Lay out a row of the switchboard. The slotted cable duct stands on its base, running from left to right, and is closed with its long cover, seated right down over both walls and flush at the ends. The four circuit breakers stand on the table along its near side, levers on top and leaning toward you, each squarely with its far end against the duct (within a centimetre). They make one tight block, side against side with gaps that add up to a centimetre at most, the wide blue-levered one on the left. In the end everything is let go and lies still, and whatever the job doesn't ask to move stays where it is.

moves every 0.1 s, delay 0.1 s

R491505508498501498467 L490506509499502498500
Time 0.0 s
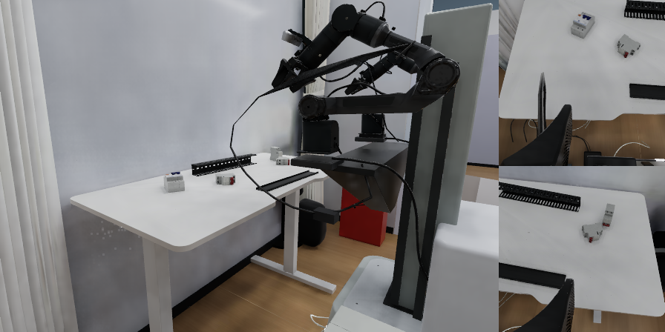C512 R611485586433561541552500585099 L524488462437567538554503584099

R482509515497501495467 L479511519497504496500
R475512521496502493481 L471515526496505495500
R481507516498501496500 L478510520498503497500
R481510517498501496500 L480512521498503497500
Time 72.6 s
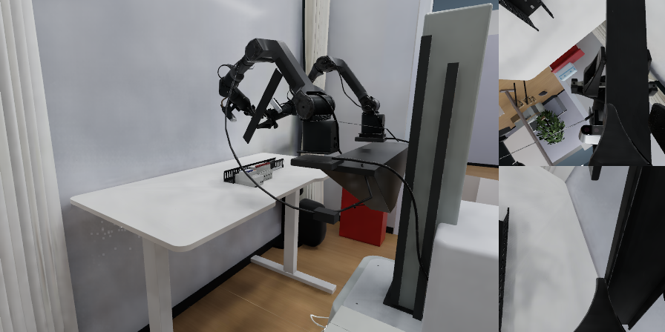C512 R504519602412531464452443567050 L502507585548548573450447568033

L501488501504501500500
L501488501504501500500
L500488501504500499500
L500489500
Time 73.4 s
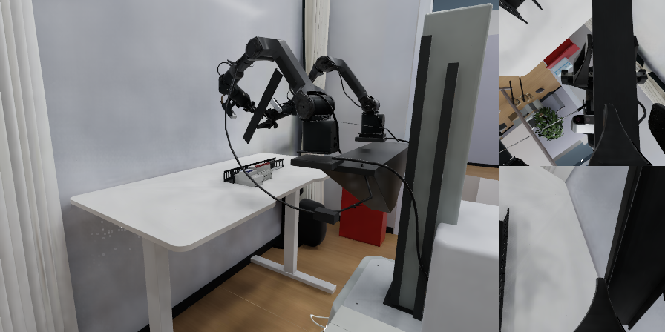C512 R504519602412531464452443567050 L502503586549544575450444566033

L501502499
hold
hold
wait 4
L500500501500500501540
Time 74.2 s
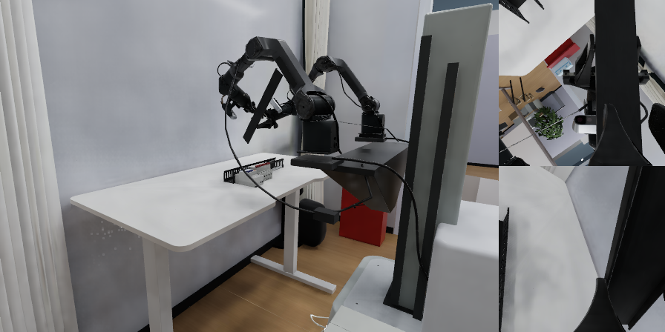C512 R504519602412531464452443567050 L503504585549544575450444566033

L499500500500500500540
L500500501500500500537
L499500501500500500518
L500500500500500500506
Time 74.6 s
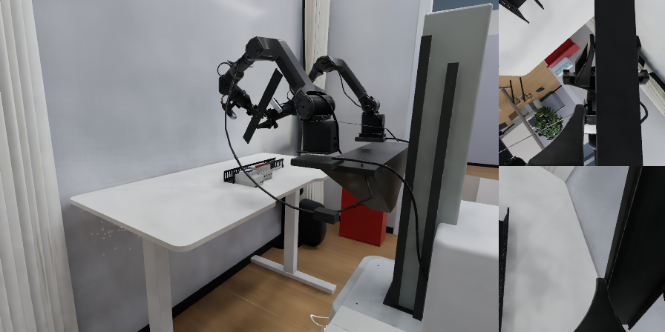C512 R504519602412531464452443567050 L503504585549544575450444566082

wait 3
L506503508499500501500
L511506515
L511506515
L511511515
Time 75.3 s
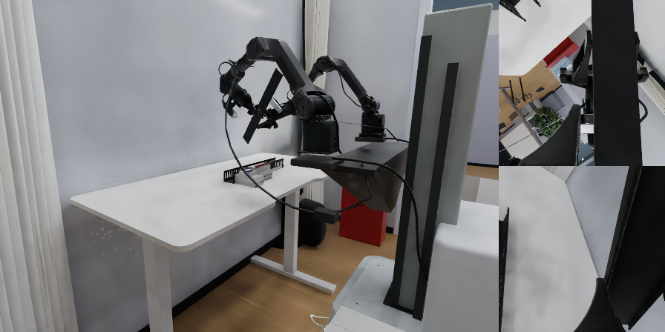C512 R504519602412531464452443567050 L504503587549544575450443566085

L509513514
L507513514
L505511511
L504510510
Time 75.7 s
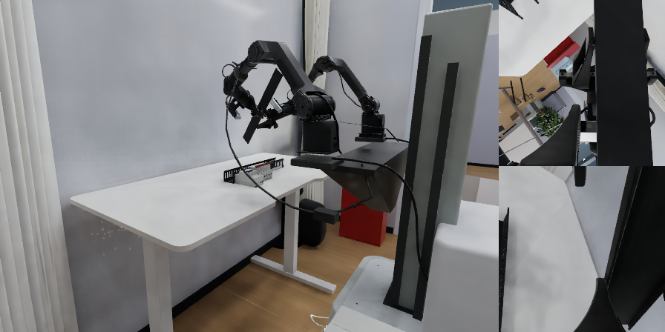C512 R504519602412531464452443567050 L507504591549544575451443566085

L504510509
L504511510
L505511510
L505511510
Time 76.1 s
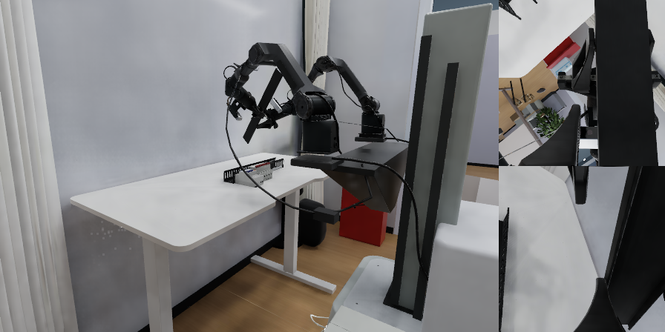C512 R504519602412531464452443567051 L509506593549545575451443566085

L504509508
L502508506
L501507504
L500506503
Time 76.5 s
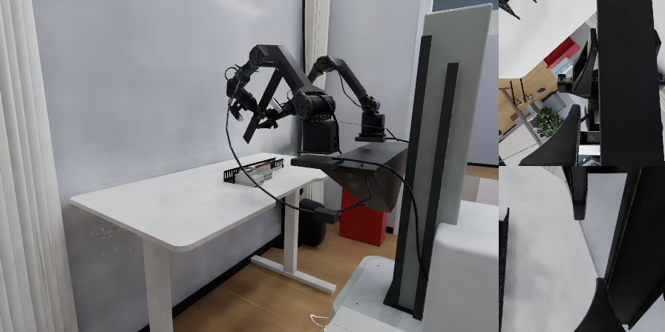C512 R504519602412531464452443567050 L510507595549545575451444566085

L500506503
L500507503
L500506503
L501504502
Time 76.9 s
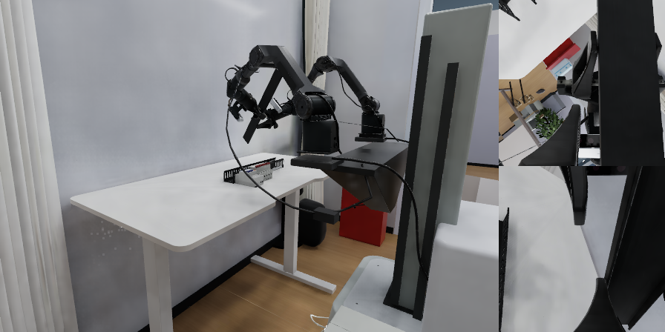C512 R504519602412531464452443567050 L510508595549545575450444566085

hold
hold
hold
hold
L500500500500500501460
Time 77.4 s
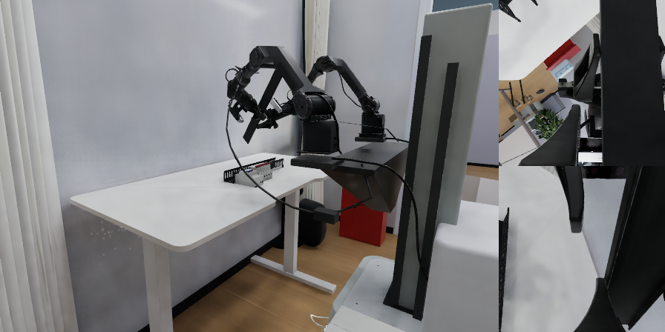C512 R504519602412531464452443567050 L510508596549545575450444566085

L500500500500500500460
L500500500500500500460
L500500500500500500460
L500500500500500500460
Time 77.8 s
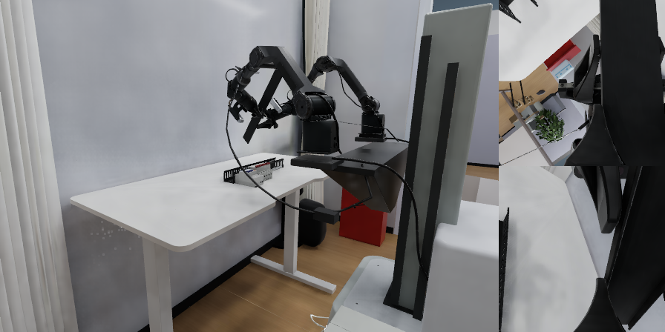C512 R504519602412531464452443567050 L510508596548546575450444566051

L501500500500500500460
R500500500500500500520
R500500500500500500520
R500500500500500500516
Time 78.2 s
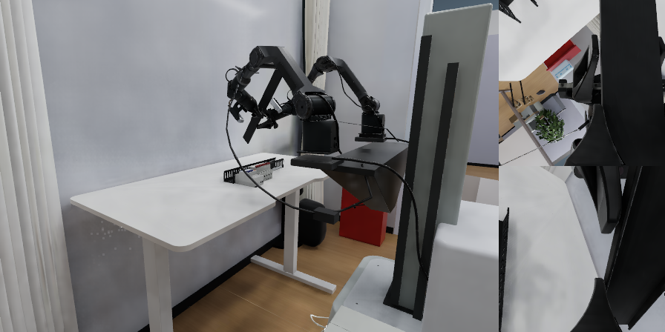C512 R504519602412531464452443567060 L510508596548546575450444566051

hold
hold
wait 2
R507501505
R513502511
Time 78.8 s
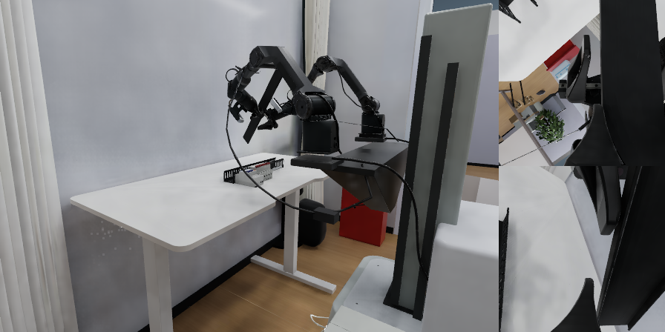C512 R504519602412531464452443567069 L510508596548546575450444566051

R519503514
R522504516
R524509516502500498500 L500508497502506505490
R525512517502500497500 L500517495504511511490
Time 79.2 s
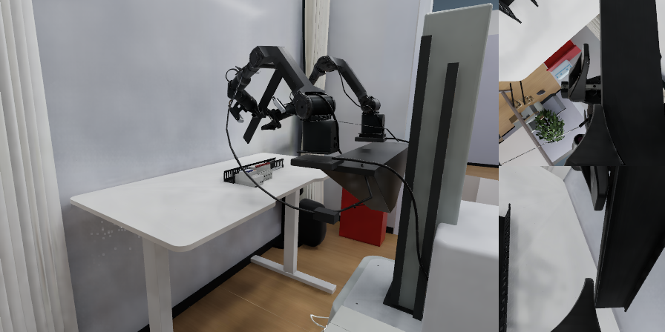C512 R509520607412531465453444568069 L510509596548546574451444567051

R526517519503500496500 L500523493506515515490
R528521520503500495500 L499524491507517517490
R529524519503501494500 L498522490507518517490
R530528518502501494500 L498521490508518517490
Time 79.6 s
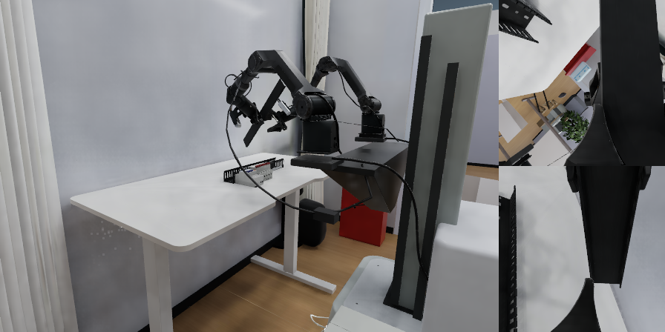C512 R517524613412535468453444568069 L511517594552550569470435569051

R531530518502501493500 L498520491508518516490
R531531518503501493500 L498520491509518516490
R531530518504501493500 L498519491509518516490
R531531518504502493500 L498519490509518516490
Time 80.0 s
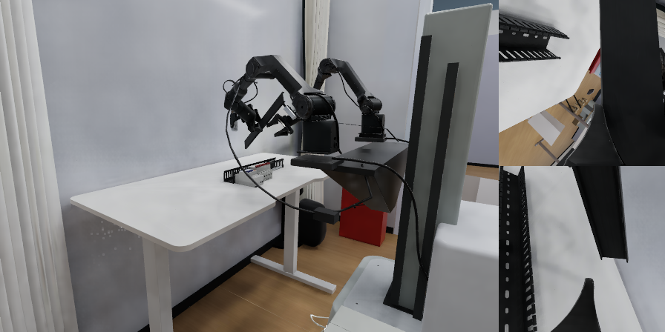C512 R526531620413540471451445568069 L512524591555554563496426567051

R532532518504502492500 L498518491509518515490
R533532518504502492500 L497517491509519515490
R533532518505501492500 L497516491509519515490
R533531518505501492500 L497516491509518515490
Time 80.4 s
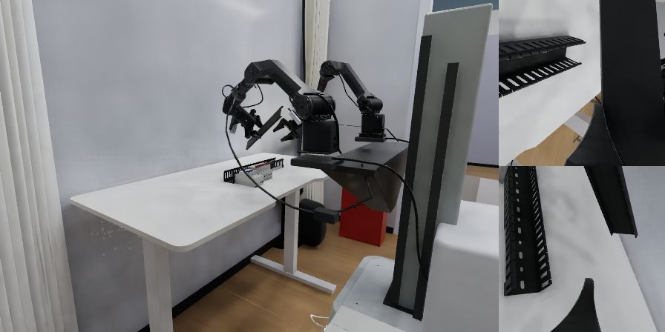C512 R535538627415547476451444567069 L512531588558558557522421558051

R534531517505501492500 L497516492510518515490
R534531517505501492500 L497515492510518515490
R524524510504500494500 L497515493509518515490
R514516503502500496500 L497514493509519515490
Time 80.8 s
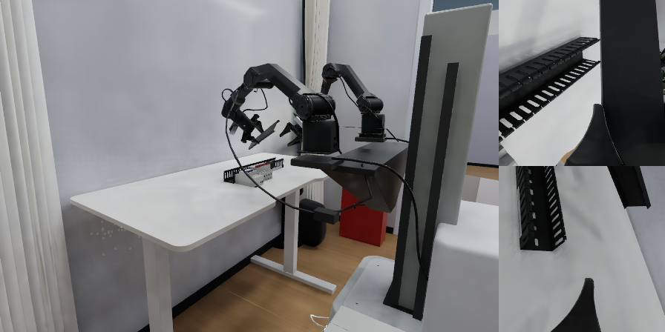C512 R545545633417553481449444565069 L513537586558562552545422543051

R507511497500499497500 L497513493509519515490
R505509496 L498513493509519514490
R505509497 L499513494509519514490
R505509497 L500513494509519514490
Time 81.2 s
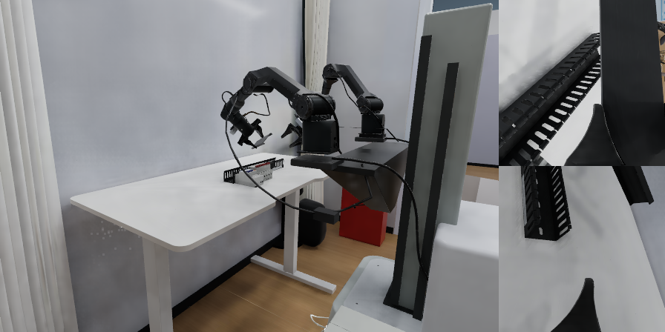C512 R546547634418555482448443564069 L512543584557567547564428525051

R504507498 L500513495509520514490
R503504499 L501513495509520514490
R502502499 L501513495509520513490
L500513495508520513490
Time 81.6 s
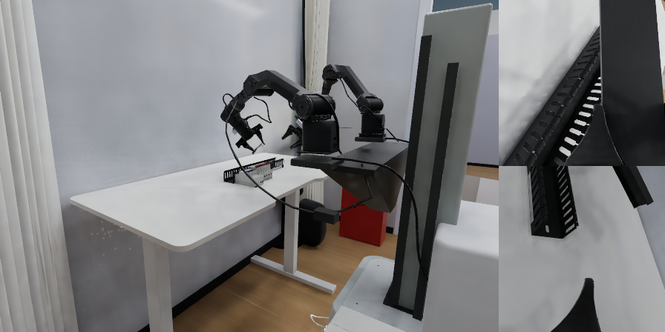C512 R547549634419556481447444564069 L512548582555571543578437504051

L500513496508520513490
L500512496508520513490
L500512496508521513490
L500513496508521513490
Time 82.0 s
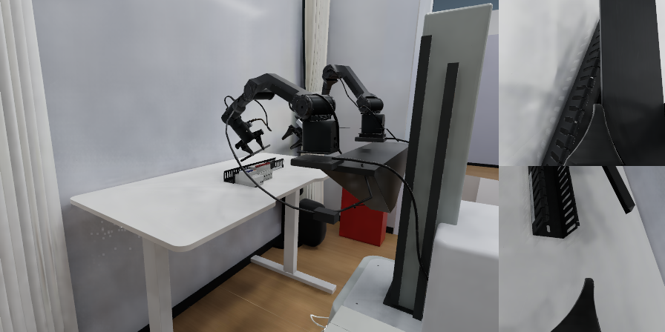C512 R547549633419556481447445564069 L511553581553576539585450481051

L500508497505515509490
L500507497504513508490
L500507498504512507490
L500507498505513507490
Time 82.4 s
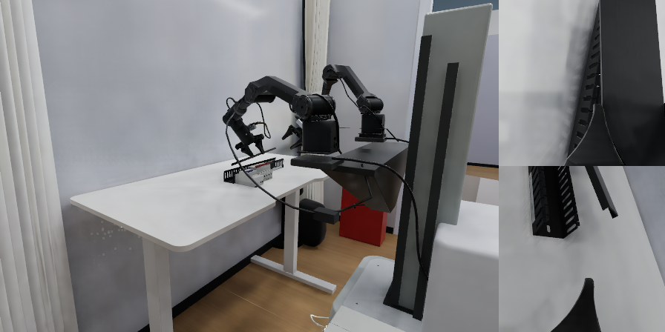C512 R547549633419556481447445564069 L511556580550579535585462464051

L500508498505514508490
L499508498505514508490
L499508498505514508490
L499505499503510506490
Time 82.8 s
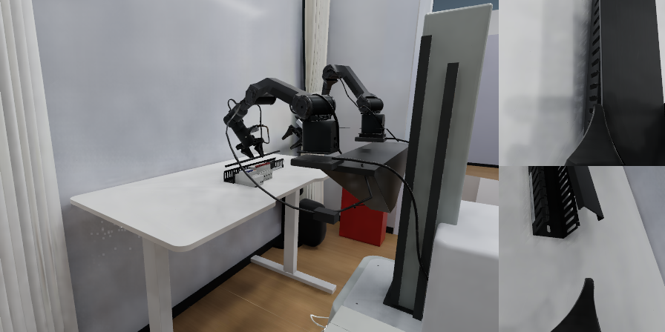C512 R547549633419556481447445564069 L511559579548581533582471450051

L500502499501506503490
hold
hold
L501499498
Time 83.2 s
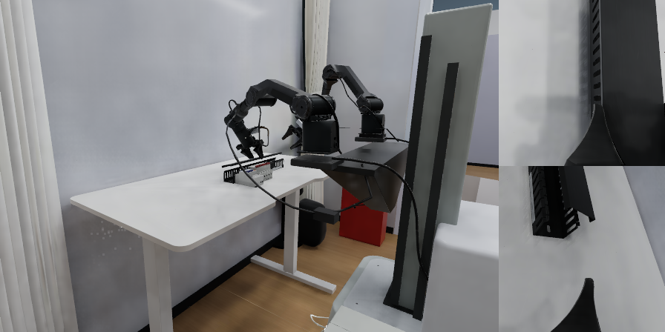C512 R547549633419556481447445564069 L510561579547583532580476445051

L501499498
hold
hold
hold
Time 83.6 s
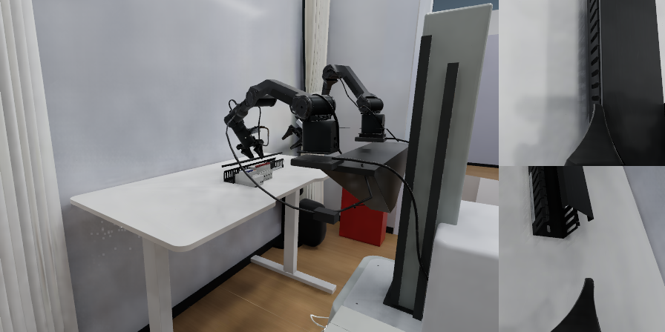C512 R547549633419556481447445564069 L511560579548582531579475444051

hold
hold
L500505501
L500511502
L501514501501499500490
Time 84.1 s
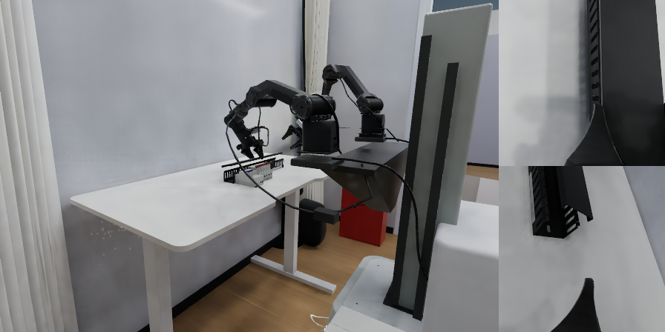C512 R547549633419556481447445564069 L511561579548582531579475444051

L502514499
L505509498
L507504498
L505500500
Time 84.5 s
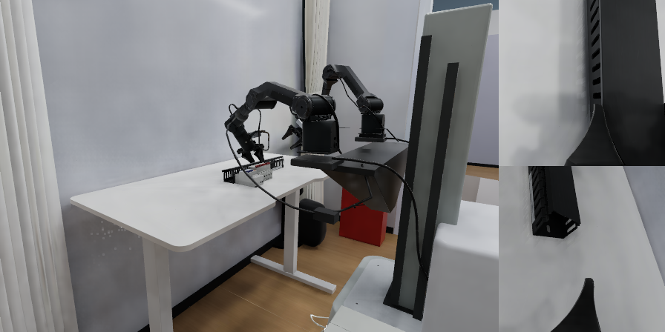C512 R547549633419556481447445564069 L511565578548583530579475443051

L505499499502499502490
L506500499503499503490
L506501499505499506490
L504502501506499508490
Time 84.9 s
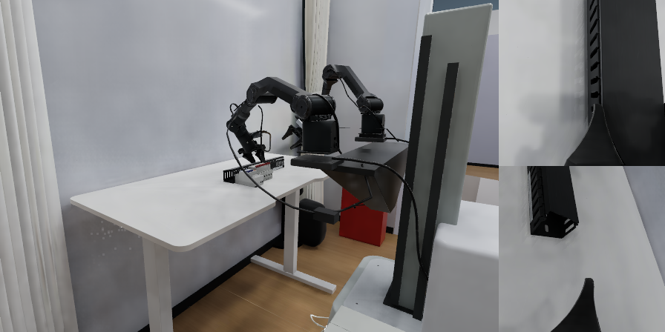C512 R547549633419556481447445564069 L512566577545583532580479443051

L503503502507499509490
L503504501508499509490
L502506501508499509490
L501507502508499510490
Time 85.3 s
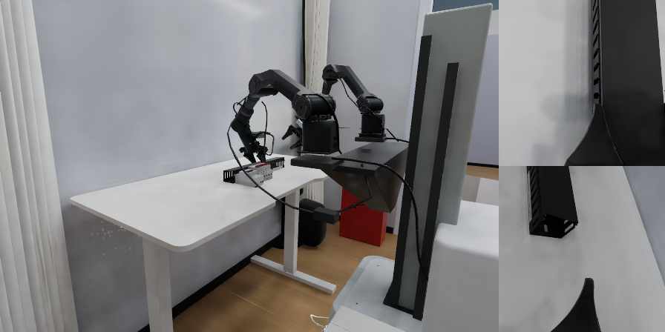C512 R547549633419556481447445564069 L513566577537584539581491442051

L501506501505499506490
L501505501502499504490
L501505499
L501504499
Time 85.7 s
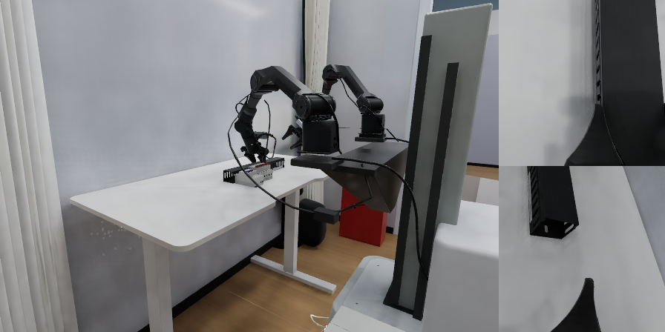C512 R547549633419556481447445564069 L513567578532584543581500441051

L501504498
L501504498
L501504497
L501504497
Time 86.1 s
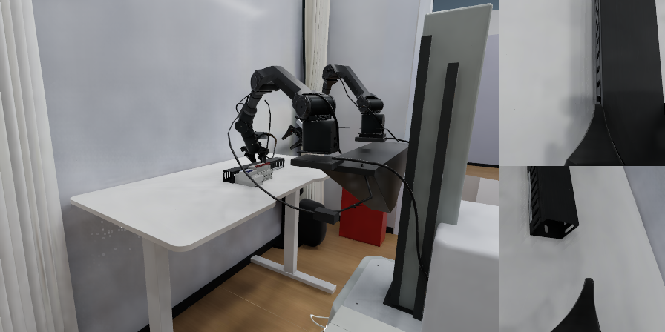C512 R547549633419556481447445564069 L513567578531584544581500442051

L501504498
L501504498
L501503498
L501503498
L501503498
L500503498
L500503498500500499514
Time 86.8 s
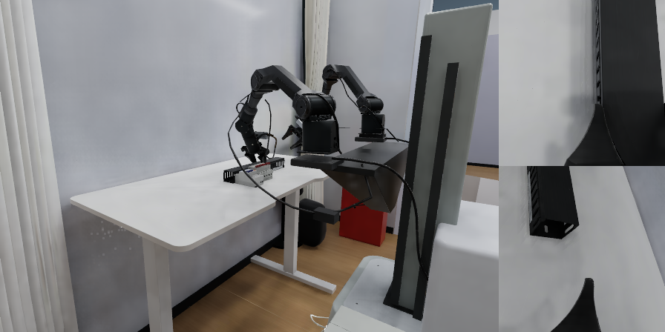C512 R547549633419556481447445564069 L513567578531584544581501442051

L500503499500500499509
L500503499500500499507
L499497503
L497492505
